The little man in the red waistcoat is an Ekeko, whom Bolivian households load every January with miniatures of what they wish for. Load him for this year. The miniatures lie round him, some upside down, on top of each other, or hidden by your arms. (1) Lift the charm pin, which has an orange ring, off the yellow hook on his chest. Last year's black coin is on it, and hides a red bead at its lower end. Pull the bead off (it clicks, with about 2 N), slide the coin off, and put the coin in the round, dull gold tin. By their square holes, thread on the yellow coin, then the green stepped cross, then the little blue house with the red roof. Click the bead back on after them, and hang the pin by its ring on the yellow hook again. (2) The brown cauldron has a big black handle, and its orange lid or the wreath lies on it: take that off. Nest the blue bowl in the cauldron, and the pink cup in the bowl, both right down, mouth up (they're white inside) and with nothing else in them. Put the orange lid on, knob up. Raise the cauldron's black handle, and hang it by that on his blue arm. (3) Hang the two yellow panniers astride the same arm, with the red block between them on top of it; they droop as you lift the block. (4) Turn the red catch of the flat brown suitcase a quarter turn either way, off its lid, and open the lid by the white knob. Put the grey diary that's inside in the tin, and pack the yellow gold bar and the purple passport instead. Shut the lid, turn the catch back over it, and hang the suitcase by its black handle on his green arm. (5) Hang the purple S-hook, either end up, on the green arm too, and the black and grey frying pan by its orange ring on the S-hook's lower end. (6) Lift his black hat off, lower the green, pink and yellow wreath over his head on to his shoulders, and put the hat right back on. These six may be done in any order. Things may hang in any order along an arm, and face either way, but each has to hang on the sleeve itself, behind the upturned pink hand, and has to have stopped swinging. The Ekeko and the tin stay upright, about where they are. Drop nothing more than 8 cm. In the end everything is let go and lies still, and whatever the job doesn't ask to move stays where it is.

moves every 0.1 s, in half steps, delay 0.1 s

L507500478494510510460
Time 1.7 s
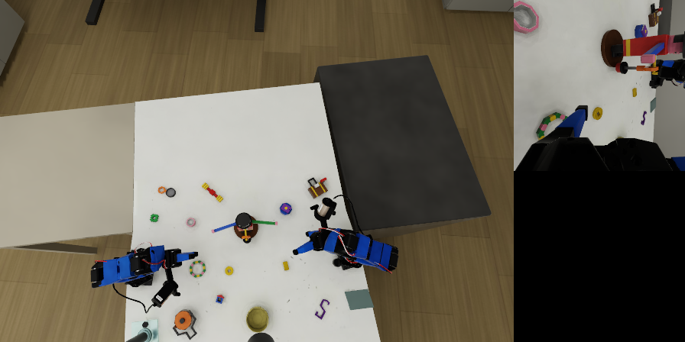C571 R528705277448583519581542540113 L452702262577562515437578501114

L514498455485520521460
L512500444484524525460
L506502445488524528460
L503502446489522529460
L502502444493522531467
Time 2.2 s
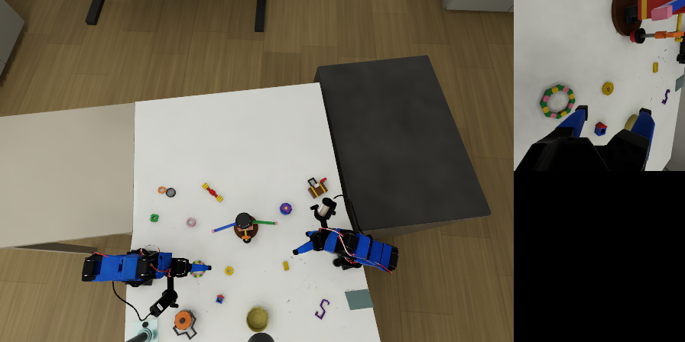C571 R528705277448583519581542540113 L453703252563578497423563505050

L498502442495524530482
L492504441499524532493
L489502439502522532500
L486502439504522531500
L481502439507522530500
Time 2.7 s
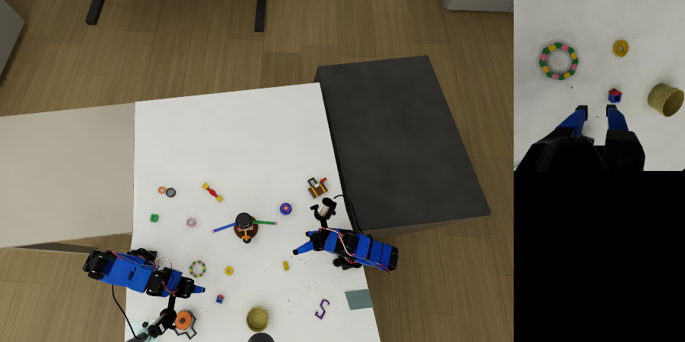C571 R528705277448583519581542540113 L452703236534593485410537523025

L477502439510522530500
L474502446512520526500
L476502455512516522500
L481500462511514516500
L488500478505508508500
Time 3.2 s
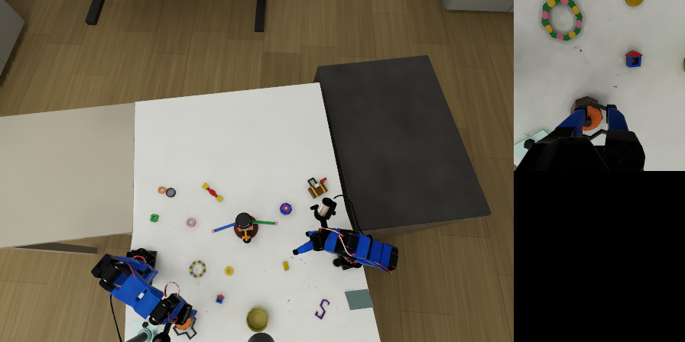C571 R528705277448583519581542540113 L446704224510599491409513540025

L489500484504506505500
L487500480506506509500
L487500480506506509500
L489500484506506506500
L488500485506506506500
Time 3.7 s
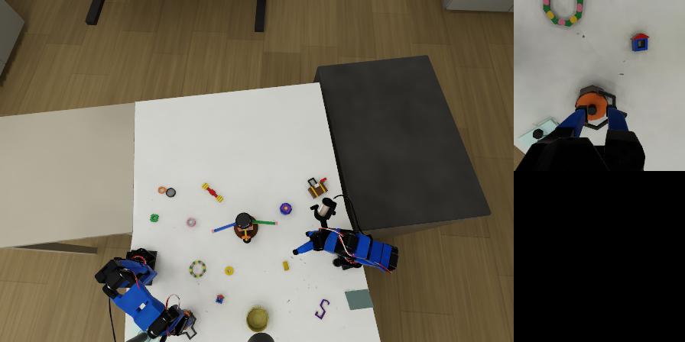C571 R528705277448583519581542540113 L444704221504600495410506544025

L489500484504506505500
L489502484504506505500
L490502486504504505500
L493500493
L496500495
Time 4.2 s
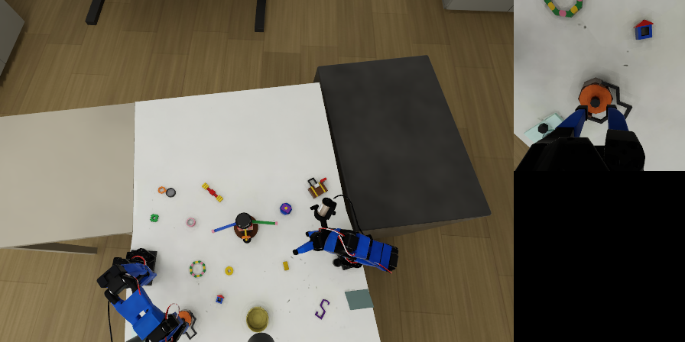C571 R528705277448583519581542540113 L442704218500600498412501547025

L498500496
L498500496
L498500496
L496500495
hold
hold
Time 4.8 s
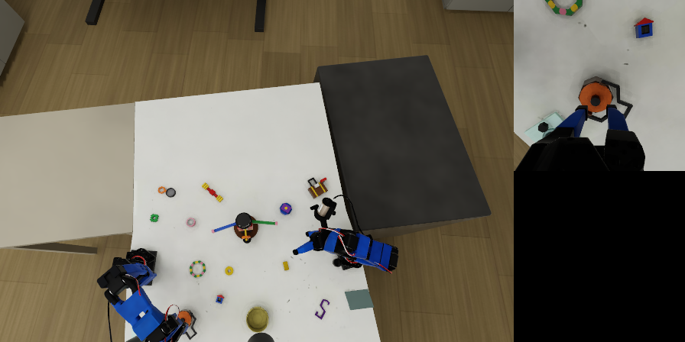C571 R528705277448583519581542540113 L441704218500600498412501547025

hold
hold
L499506497500502500500
L498514496
L499520497
L501522498
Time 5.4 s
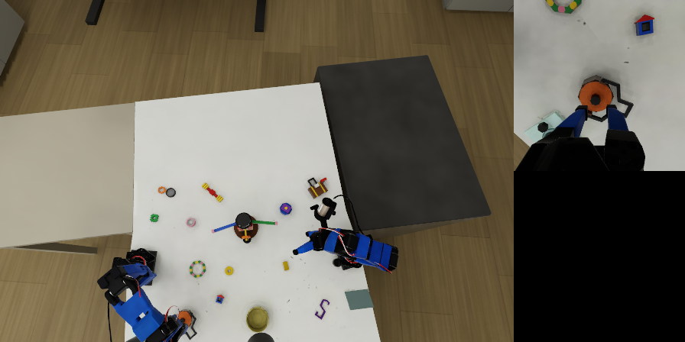C571 R528705277448583519581542540113 L441705217500600498412501548025

L497522501
L499514502
L499512502
L499516502
L499518502
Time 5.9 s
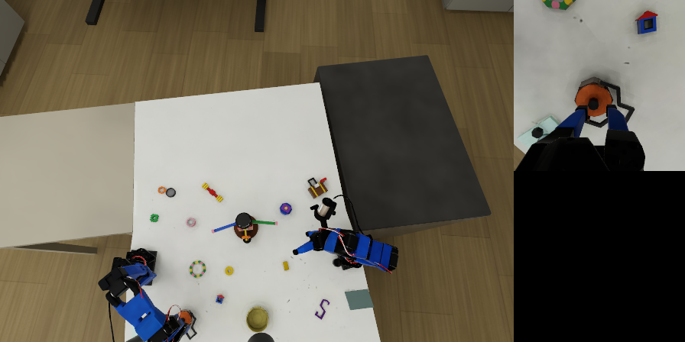C571 R528705277448583519581542540113 L441709217500600498412501548025

L499518502
L499514502
L498508503
hold
hold
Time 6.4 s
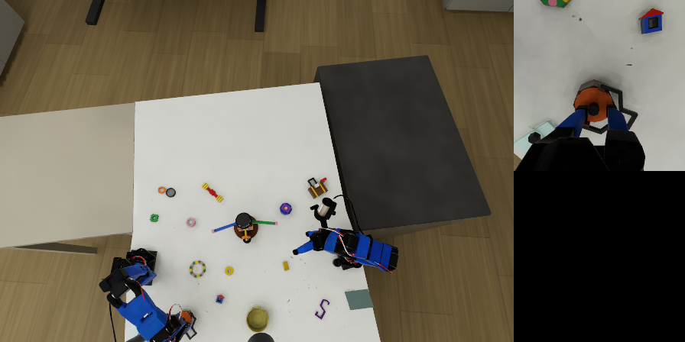C571 R528705277448583519581542540113 L441711217500600498412501548025

hold
L506500499497500498491
L512496496497500498491
L514496497497498498485
L509500501498498499487
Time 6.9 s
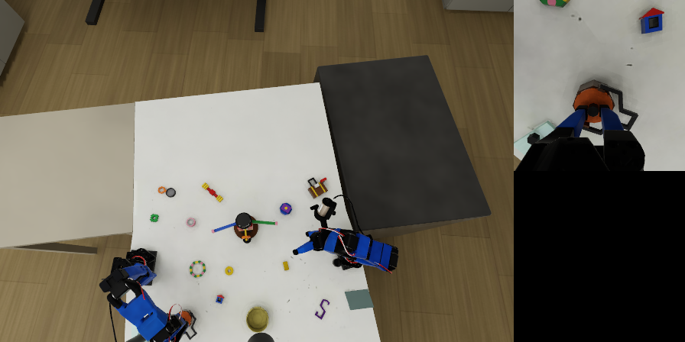C571 R528705277448583519581542540113 L442712217500600498412501548015

L506498501500498500490
L504498500500500500494
L504500500500500500494
L504498500498498499494
L505498503
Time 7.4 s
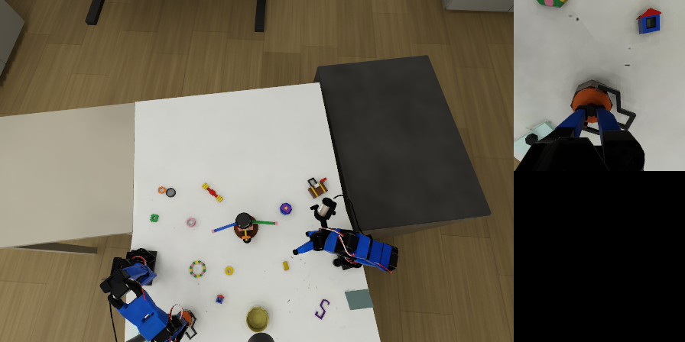C571 R528705277448583519581542540113 L442712217500600498412501548013

L503498502
hold
L501476503
L499450502
L501450498
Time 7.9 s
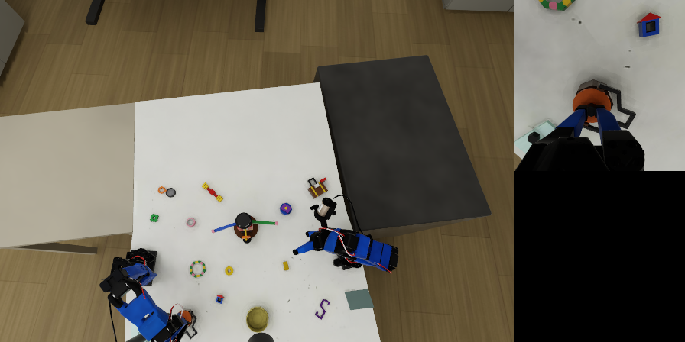C571 R528705277448583519581542540113 L442707217500600499412501547012

L501462498
L501480498
L501492498
hold
hold
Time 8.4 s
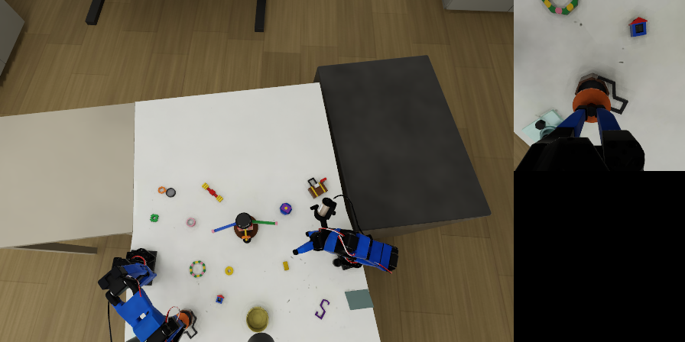C571 R528705277448583519581542540113 L443703217501600498412502547012

hold
L488500474502514501490
L476502447503530502490
L465512436505536503490
L467514439503532502490
L474512451503524502490
L479514461502518501490
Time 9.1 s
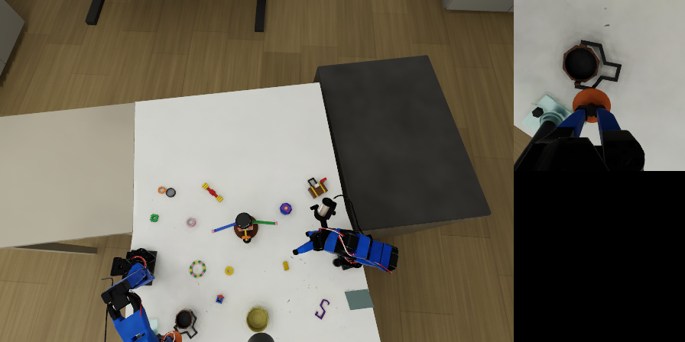C571 R528705277448583519581542540113 L438704205499600499424500565012

L480518468502516501490
L481516474502514501490
L483514478502510501490
L486512482502508501490
L488510485502508501490
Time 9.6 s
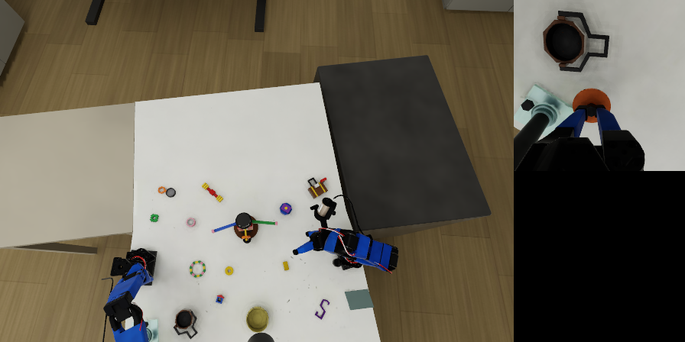C571 R528705277448583519581542540113 L434707197499600500431499573012

L489508488502508501490
L487508487502506501490
L487508487502508501490
L489508488502508501490
L492504495
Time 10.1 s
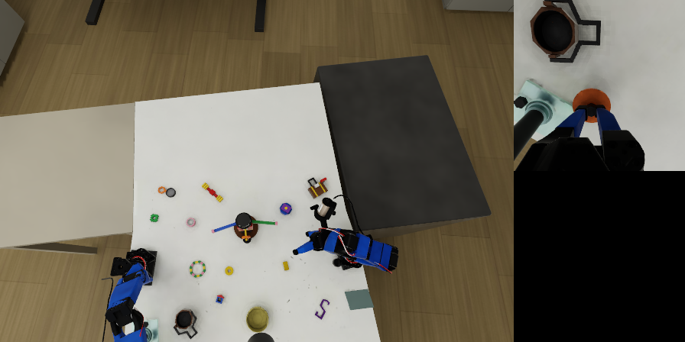C571 R528705277448583519581542540113 L433709195499600500434499575012

L492504497
L492502497
L494502499
L493502500
L494502499
